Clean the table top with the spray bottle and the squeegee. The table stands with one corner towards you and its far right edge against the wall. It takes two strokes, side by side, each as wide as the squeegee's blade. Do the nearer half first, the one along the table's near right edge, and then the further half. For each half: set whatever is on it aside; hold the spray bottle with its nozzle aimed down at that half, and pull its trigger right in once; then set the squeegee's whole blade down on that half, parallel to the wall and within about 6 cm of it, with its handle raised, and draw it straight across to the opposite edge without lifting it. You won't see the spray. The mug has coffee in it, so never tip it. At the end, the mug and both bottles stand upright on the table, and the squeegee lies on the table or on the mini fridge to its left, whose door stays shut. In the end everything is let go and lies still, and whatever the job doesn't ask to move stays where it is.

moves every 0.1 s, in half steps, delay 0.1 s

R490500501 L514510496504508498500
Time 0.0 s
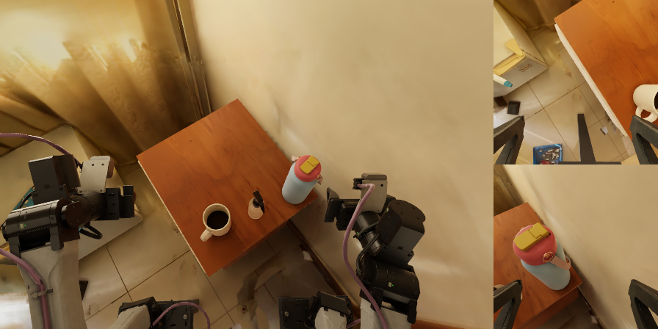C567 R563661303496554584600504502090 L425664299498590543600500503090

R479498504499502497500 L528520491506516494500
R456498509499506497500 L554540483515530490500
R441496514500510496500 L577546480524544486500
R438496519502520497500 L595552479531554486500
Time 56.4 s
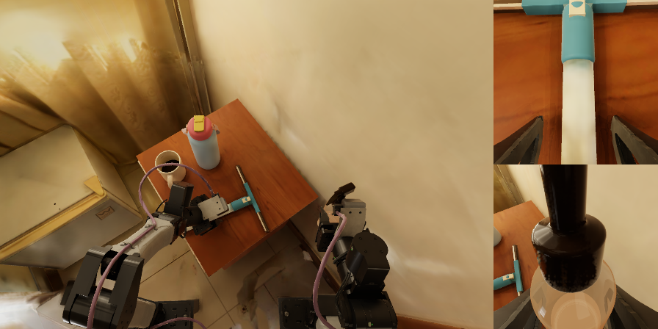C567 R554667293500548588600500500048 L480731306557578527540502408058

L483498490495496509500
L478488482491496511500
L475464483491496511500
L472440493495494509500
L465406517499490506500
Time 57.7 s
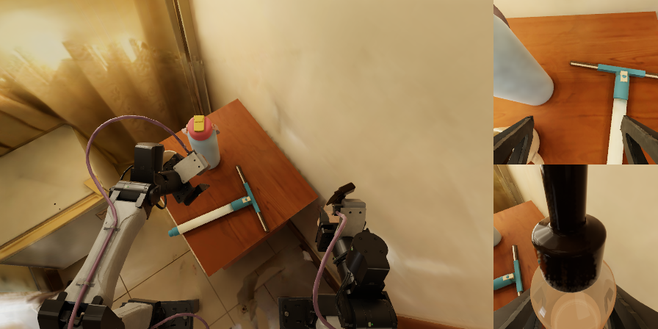C567 R554667293500548588600500500048 L470687324553572545559507419076

L456392560491466492508
L459404555491466492509
L460412553493466492505
L465442540492470493500
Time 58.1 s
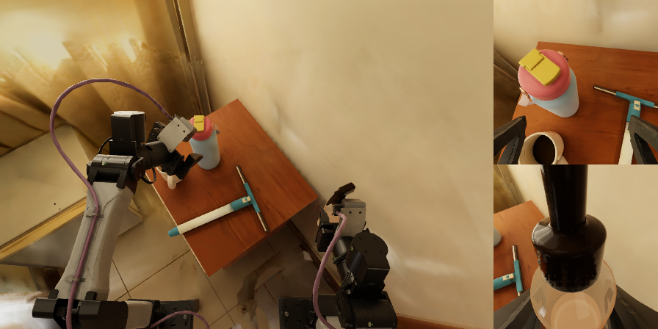C567 R554667293500548588600500500048 L466668336551567554569506428087

L471466534490474497500
L481504528488478500500
L491526532486482504500
L498540531490484506500
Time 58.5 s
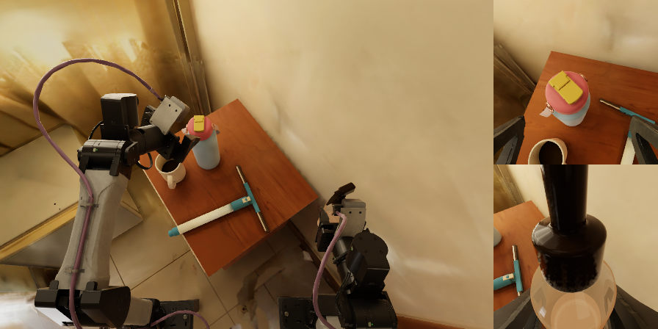C567 R554667293500548588600500500048 L464659343550564559576501435089

L501540533494488506500
L502522524500490507500
L495512516500492507500
L490510510500492507500
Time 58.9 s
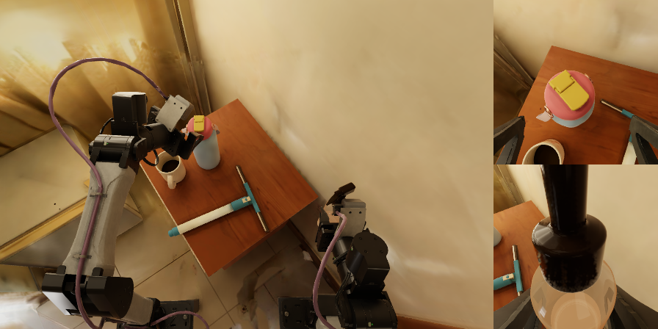C567 R554667293500548588600500500048 L465664347548566558578498438089

L489510507500494507500
L489510507499494509500
L490512506498494508500
L488512505498494508500
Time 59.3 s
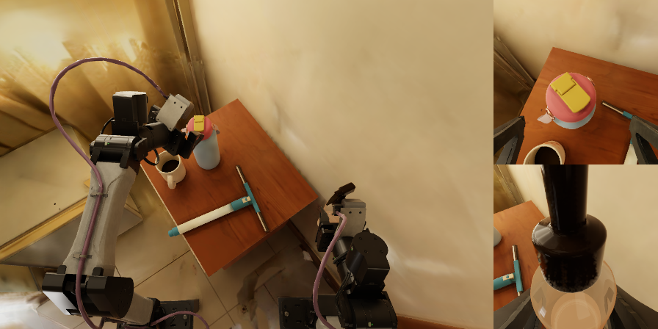C567 R554667293500548588600500500048 L465664347547566558579498438089

L491510504498494508500
L491510504498494508500
L491510504498494508500
L491510504498494508500
L491510504498494508500
L492508502499496506500
L493506500
L496502500
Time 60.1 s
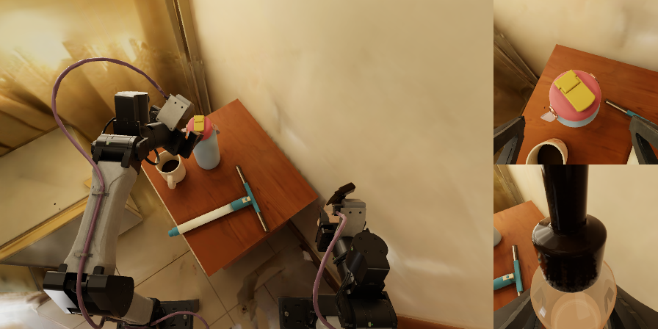C567 R554667293500548588600500500048 L465665348545567559580500440089

hold
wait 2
L505510512502500501500
L511520525504498500500
L522542538
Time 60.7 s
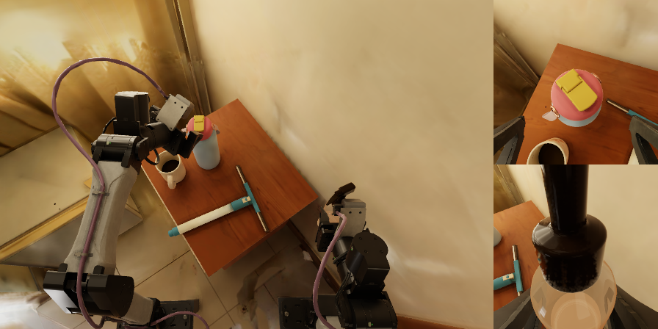C567 R554667293500548588600500500048 L464665349544568559580501440089

L530560548
L529562545
L526554543503498499500
L519536534
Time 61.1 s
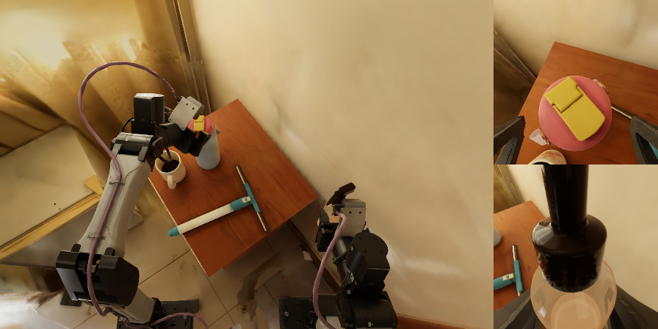C567 R554667293500548588600500500048 L469676354543569558580500440089

L517522531505498499500
L510512519503500499500
L506508510
L501502505501500498460
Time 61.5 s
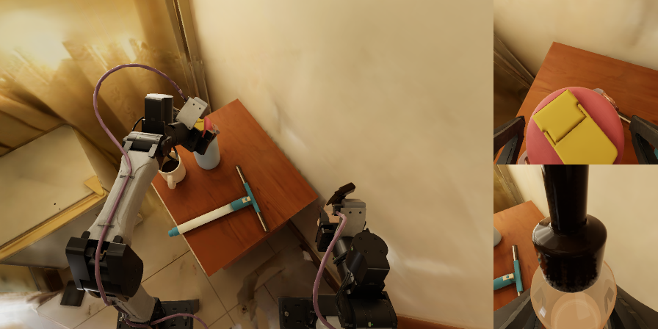C567 R554667293500548588600500500048 L471680357543569558580500440089

L500494504503500499460
L500494504503500499460
L500494504503500499460
L502494504503500499460
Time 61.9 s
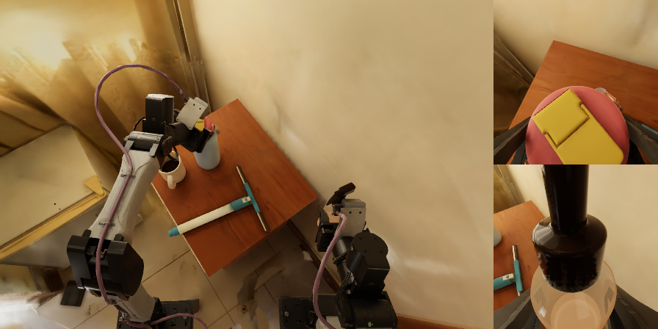C567 R554667293500548588600500500048 L471681357543569558580500440069

L502494504503500499460
L504452509511502497490
L507412516521502496490
L510370519529504494490
L512332523538504490490
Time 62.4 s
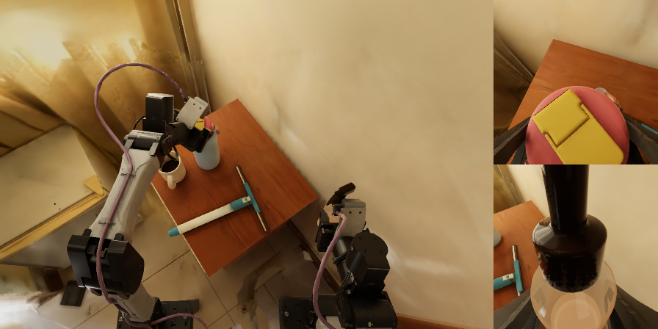C567 R554667293500548588600500500048 L471681357543570557581499441069

L514336524541506489490
L514352524543506490490
L512384519536506491490
L513402514533506491490
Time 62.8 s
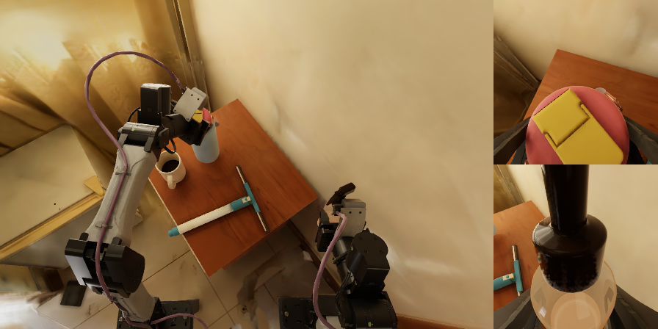C567 R554667293500548588600500500048 L471672359543568560581501441069

L513400514533506491490
L513398517536506491490
L513398517536506491490
L512398519536506491490
L516390500536506491490
L519380483536506491490
L525374445534506490490
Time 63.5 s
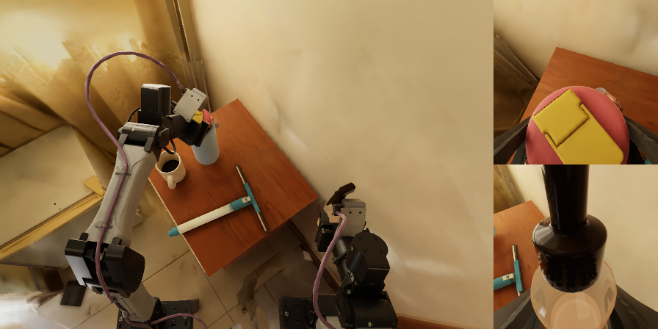C567 R554667293500548588600500500048 L471673358542569559581501441069

L530364409537506489490
L531350384538506487490
L532342377541506485490
L529352383541504485490
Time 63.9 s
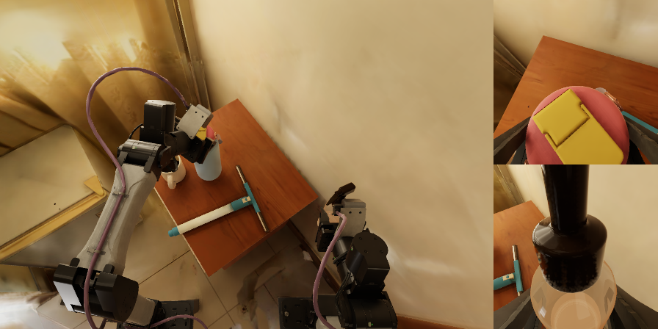C567 R554667293500548588600500500048 L475671343543571556579499439069

L526372383539504485490
L525392385533502487490
L522402386529500487490
L521406385530500485490
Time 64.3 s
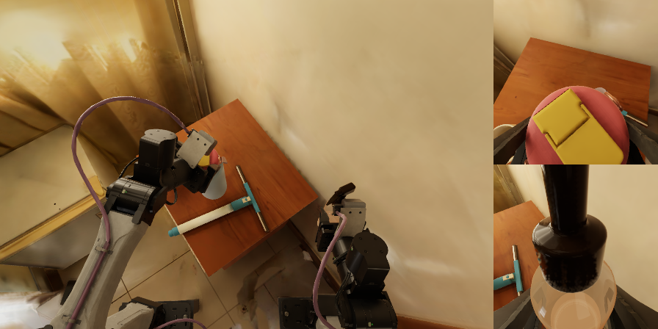C567 R554667293500548588600500500048 L479664324546568557578501437069

L517408383529498482490
L512420384529496482490
L511434386525494480490
L505462399524492479490
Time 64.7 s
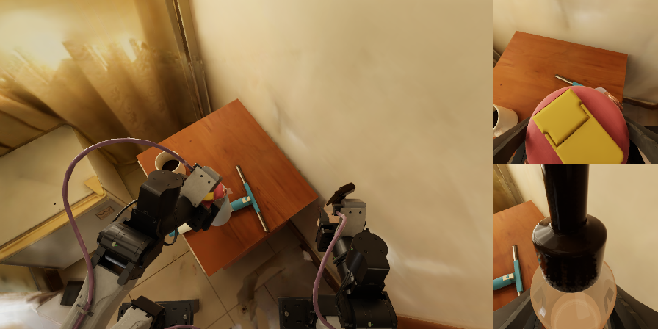C567 R554667293500548588600500500048 L483662300548567557576501435069

L500484412522490478490
L497502450521490480490
L498506483524488479490
L504488514526488478490
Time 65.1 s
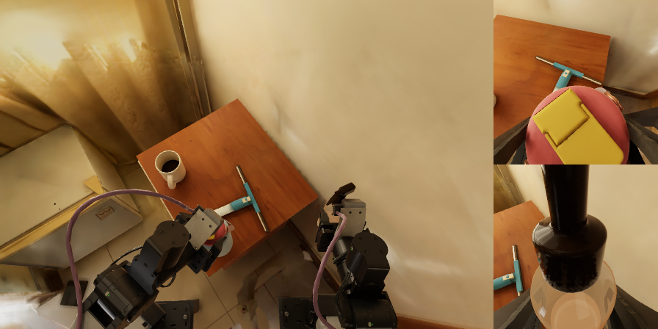C567 R554667293500548588600500500048 L483671281549569554574499433069

L510466531532488477490
L516462532529494478490
L516470528526496478490
L509486517517496487490
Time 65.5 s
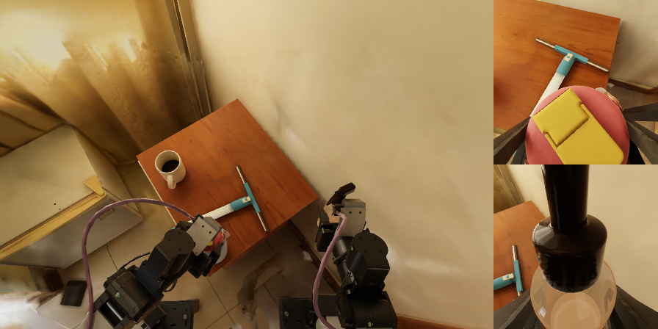C567 R554667293500548588600500500048 L481681280545571554577500436069

L499504506507496495490
L499502506504498498521
L499502506504498498521
L499498506504498498519
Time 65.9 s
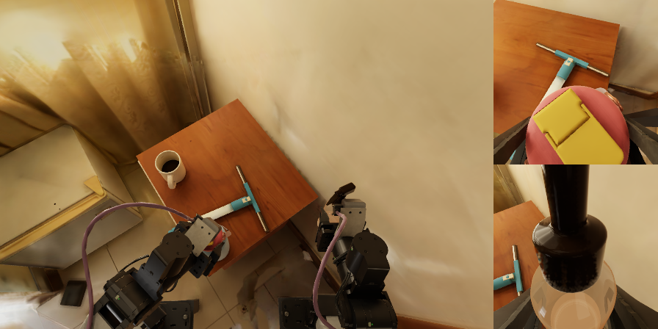C567 R554667293500548588600500500048 L481681281546568556577500436079

L501496503
L500494504
L498494503
L491480495505498496500
L483466485
L470446476505496496500
L458426469505494496500
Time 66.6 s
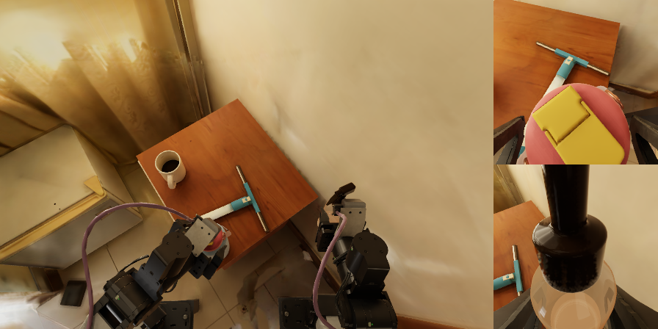C567 R554667293500548588600500500048 L481680280546569556577500436089

L440418488509482496500
L423428509509470496500
L400450553511452497500
L389466584513440498500
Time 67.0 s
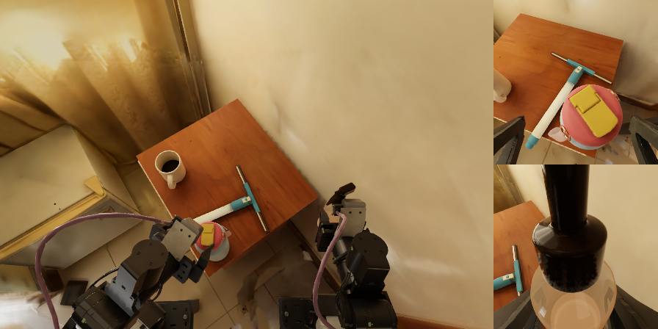C567 R554667293500548588600500500048 L472667280543563565584500445089

L390496602509442501500
L403512615506450501500
L422546619509460501500
L434574617512468500500
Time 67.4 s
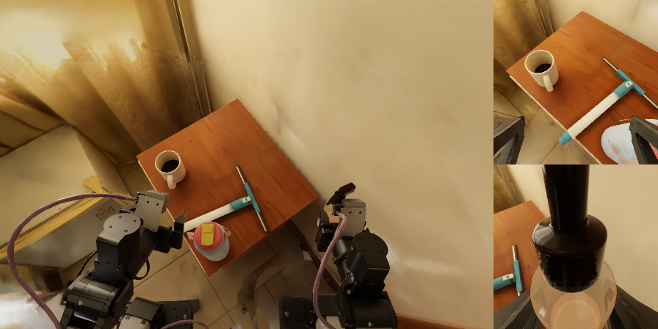C567 R554667293500548588600500500048 L453669296516564575598501478089

L451588608519478499500
L457578609529480498500
L467562608536484498500
L472548608540484498500
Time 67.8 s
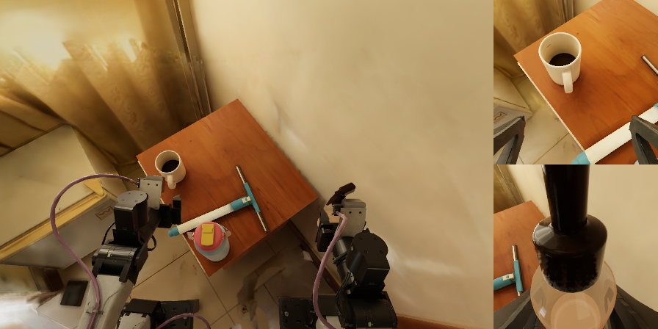C567 R554667293500548588600500500048 L445692310506568573600501491089

L478526598539488497500
L480510586538488499500
L483492573533490499500
L486492564529492498500
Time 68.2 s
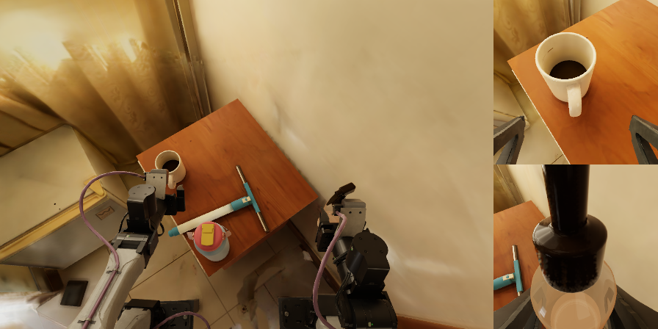C567 R554667293500548588600500500048 L444704320503563577600501495089

L486486545522494499500
L487482527519494499500
L487476514514496499500
L489480507512496500500
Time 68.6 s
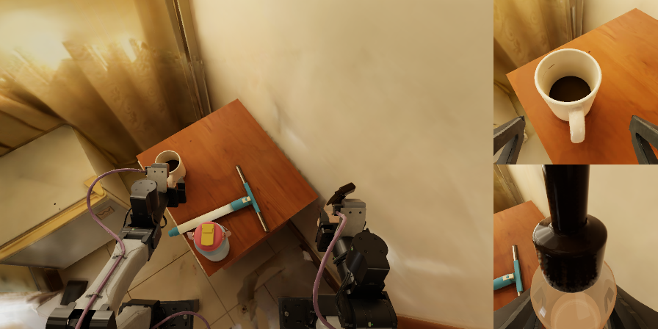C567 R554667293500548588600500500048 L443705328502557582600501497089

L488486505507496500500
L489488503507496500500
L489490503506496501500
L489490503506496501500
L490490501504496500500
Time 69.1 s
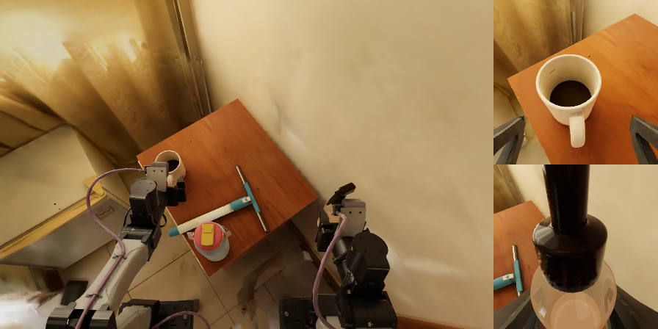C567 R554667293500548588600500500048 L443704328502555583600500497089

L490490501504496500500
L490490501504496500500
L490490501504496500500
L490490501504496500500
L490490501504496500500
L493492500
L496492500
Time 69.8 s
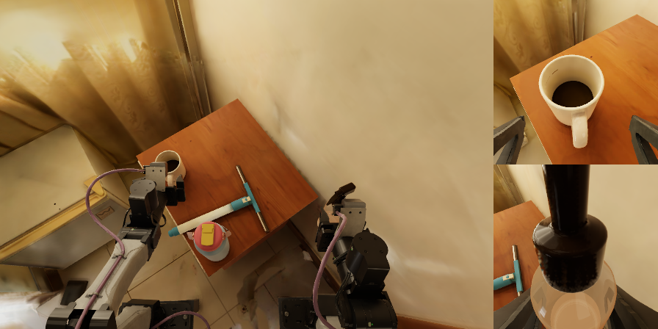C567 R554667293500548588600500500048 L442704328501555584600501498089

L497492501
L497492501
L497492501
L497492501
L497492501
L498492499
L500494500
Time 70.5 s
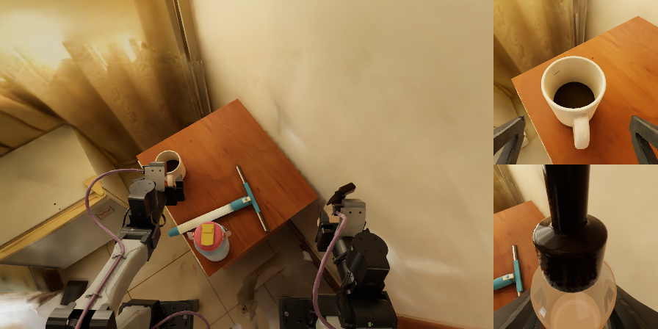C567 R554667293500548588600500500048 L442704329500554584600501499089

L500496500
hold
hold
L498514511
L498532524
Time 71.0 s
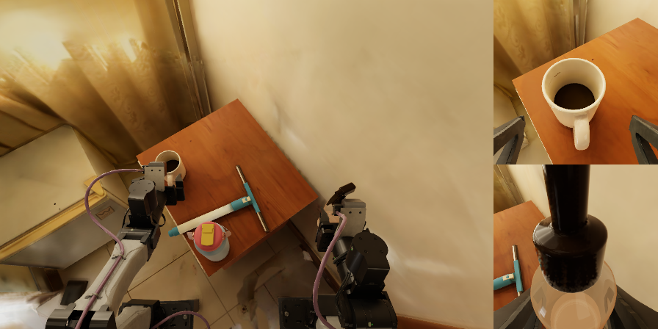C567 R554667293500548588600500500048 L442703329500554584600501499089

L497552537
L498564547
L500548548
L501526549507502500500
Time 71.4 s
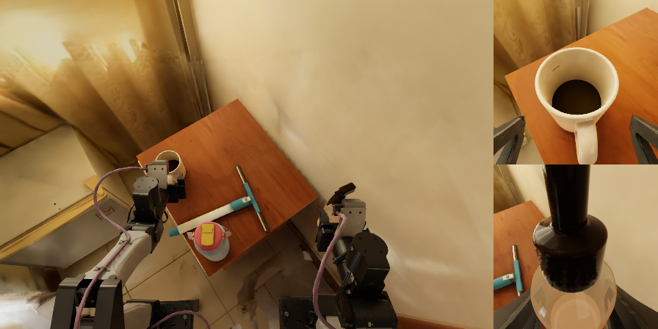C567 R554667293500548588600500500048 L441713333500556583600501500089

L503496543512502500500
L503482534512502500500
L503482523509504501500
L503488518
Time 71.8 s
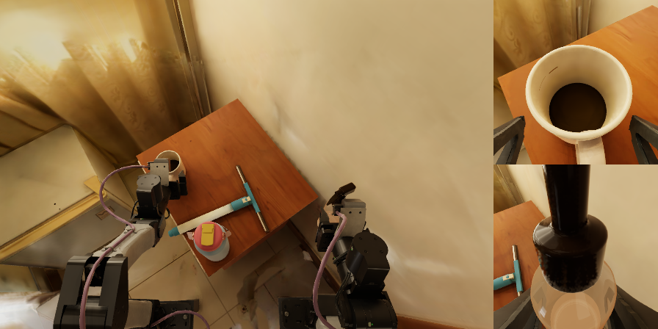C567 R554667293500548588600500500048 L441715336499555584600501500089

L504494514
L504496514
L505496512
L505496512
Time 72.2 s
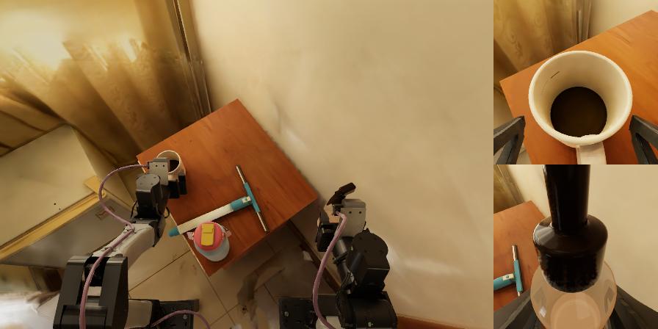C567 R554667293500548588600500500048 L441715337499553585600501501089

L505498512
L505498512
L505498512
L505498512
L505498512
L504498509
L504500505
hold
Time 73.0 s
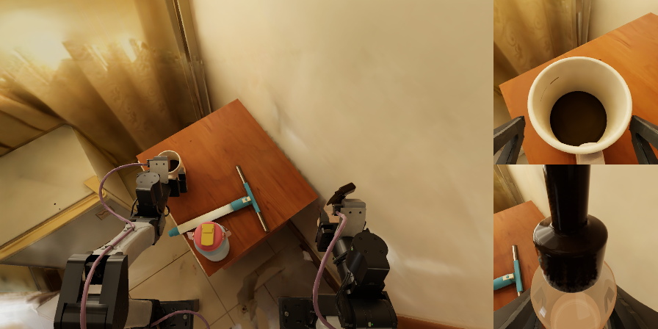C567 R554667293500548588600500500048 L441714338499553585600501500089

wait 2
L505508512
L505512524
L505518531
L507518532
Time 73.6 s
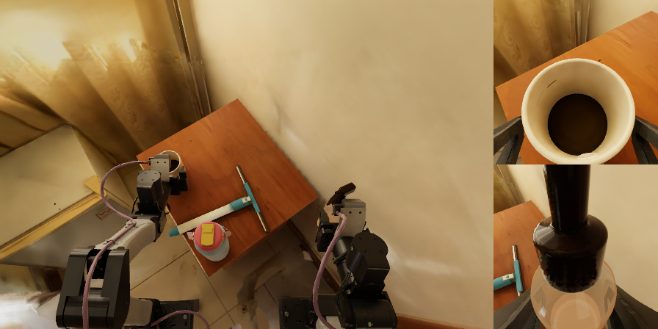C567 R554667293500548588600500500048 L441716340500554584600501500089

L506514529
L506514526
L504506516
L504502509
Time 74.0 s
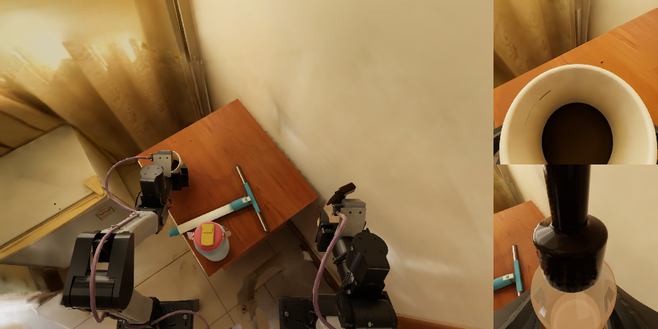C567 R554667293500548588600500500048 L441719344500554584600501500089

L503502502498500499460
L503504499498500499460
L504504500498500499460
L505504499498500499460
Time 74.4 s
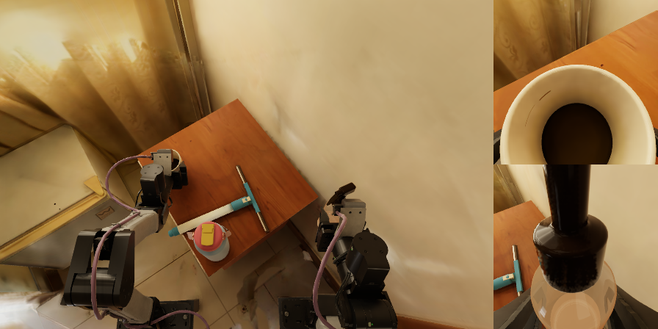C567 R554667293500548588600500500048 L441718346500553585600501500081

L505504499498500499460
L504472505504500498490
L503442511510500499490
L504412516514500499490
L505382519520500498490
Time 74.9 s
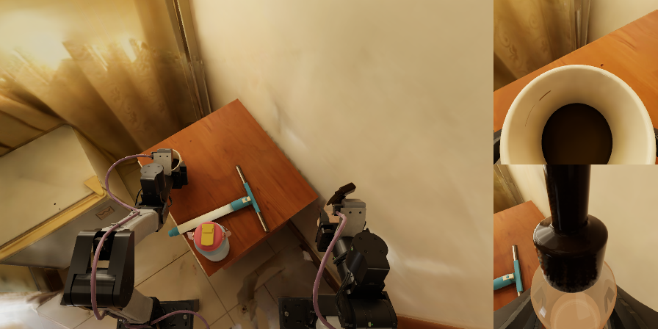C567 R554667293500548588600500500048 L441718346500555584600501500081

L505384524524500498490
L505390528529500498490
L506410526527500497490
L506426522523500497490
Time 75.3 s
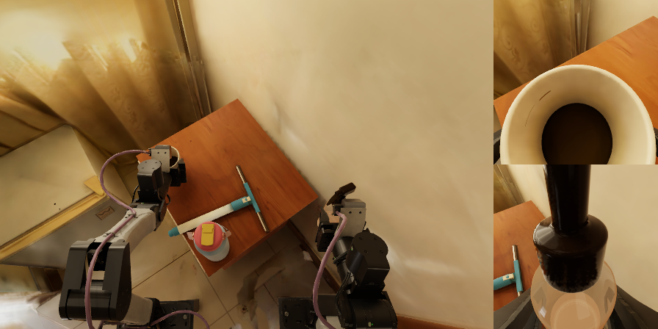C567 R554667293500548588600500500048 L441713346500555584600501499081

L506426522524500498490
L505422524524500498490
L504420525526500499490
L504420525526500499490
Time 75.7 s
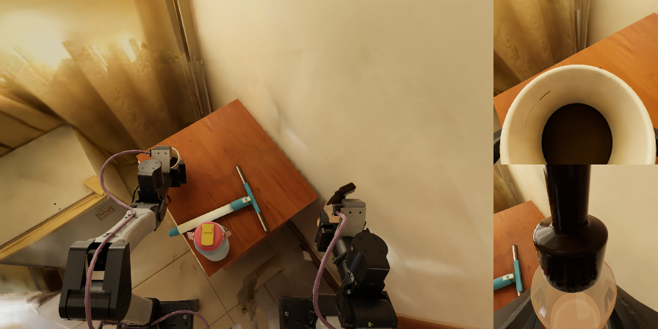C567 R554667293500548588600500500048 L441714345500556583600501499081

L506418526527500497490
L506418526527500497490
L506418526527500497490
L506418526527500497490
L506418526527500497490
L506418526527500497490
L504422525526500499490
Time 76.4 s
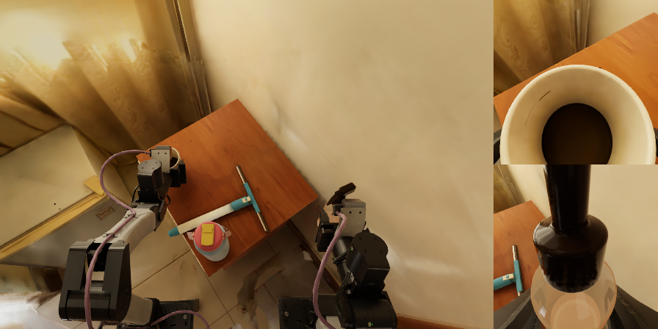C567 R554667293500548588600500500048 L441713345500556583600501499081

L503436523522498499490
L502460517517498498490
L501482510510498499490
L501490505
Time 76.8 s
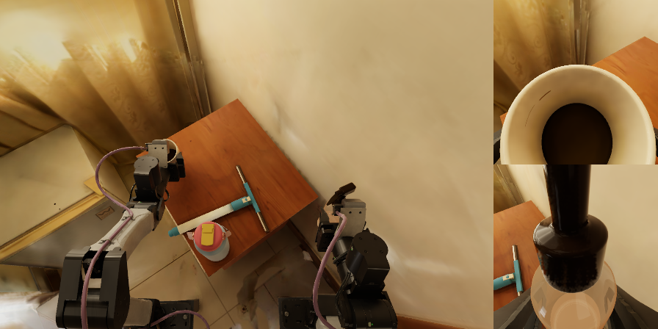C567 R554667293500548588600500500048 L441705348500548588600501499081

L502492504
L502492504
L502492504
L502492504
L502492504
L502494504
L502496501
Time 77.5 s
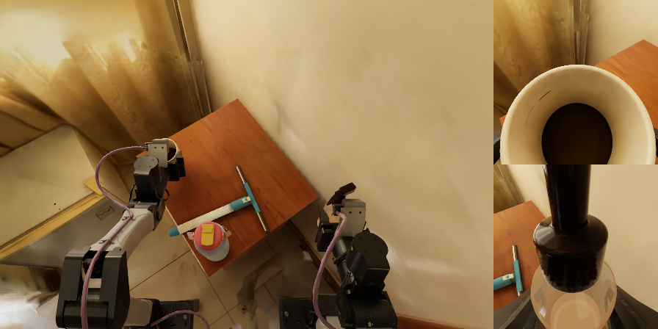C567 R554667293500548588600500500048 L441704348500547588600500500081

hold
L499504497
L499504497
L499504497
L518502497497508501490
L536498493495514501490
L570496495495528501490
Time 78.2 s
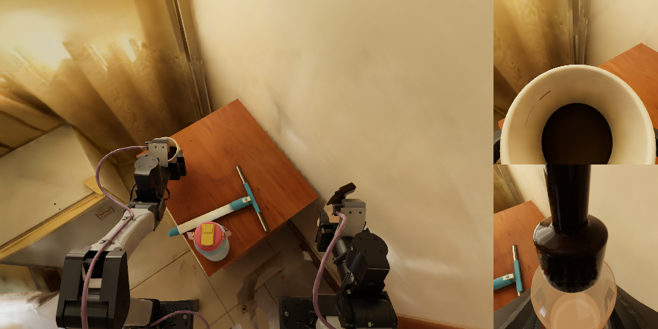C567 R554667293500548588600500500048 L443703349501546589600500499081

L596494493495538501490
L613494496496546502490
L619496498496548502490
L618502497495550504490
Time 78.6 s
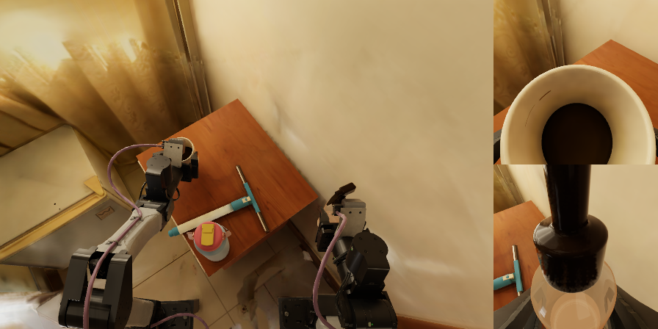C567 R554667293500548588600500500048 L457702348516546587598500482081

L616512496493550505490
L614526495490550506490
L615538493487550506490
L615544488484552507490
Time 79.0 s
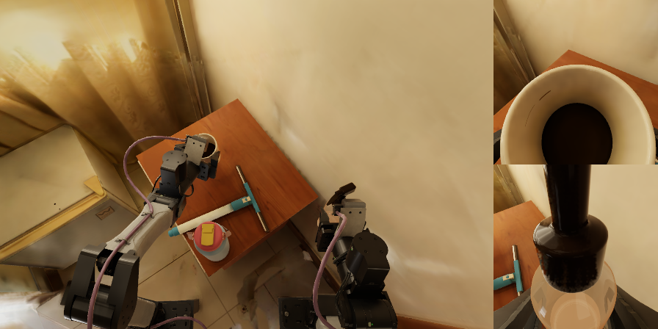C567 R554667293500548588600500500048 L475698349536543583591501460081

L616540487484552507490
L617538485483550509490
L616536484482548511490
L616542480482548511490
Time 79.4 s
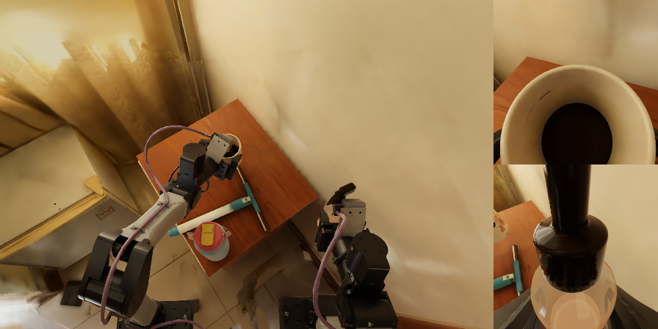C567 R554667293500548588600500500048 L493699349553546571580501440081

L612548475482550511490
L609556471481554510490
L609562468481558510490
L605568466481558510490
